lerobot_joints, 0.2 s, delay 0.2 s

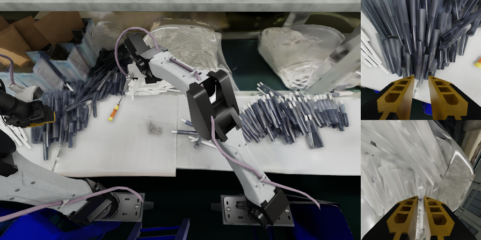R joints 40 148 134 -41 22 -65, 520 132 76, 65 7 -76, 75 12 65, 8. L joints 47 102 77 -56 6 28, 257 484 98, 18 5 -98, 32 -95 1, 24. Camera 11 2 573, 48 2 -88, 2 -100 -1
{"right_j1.pos": 40.3, "right_j2.pos": 148.5, "right_j3.pos": 134.4, "right_j4.pos": -40.7, "right_j5.pos": 21.8, "right_j6.pos": -65.0, "right_grip.pos": 8, "left_j1.pos": 46.8, "left_j2.pos": 102.3, "left_j3.pos": 77.3, "left_j4.pos": -56.1, "left_j5.pos": 5.9, "left_j6.pos": 28.2, "left_grip.pos": 26}

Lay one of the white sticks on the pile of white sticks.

{"right_j1.pos": 40.6, "right_j2.pos": 148.8, "right_j3.pos": 135.8, "right_j4.pos": -40.5, "right_j5.pos": 22.8, "right_j6.pos": -65.7, "right_grip.pos": 0, "left_j1.pos": 46.8, "left_j2.pos": 102.3, "left_j3.pos": 77.3, "left_j4.pos": -56.1, "left_j5.pos": 5.9, "left_j6.pos": 28.2, "left_grip.pos": 25}
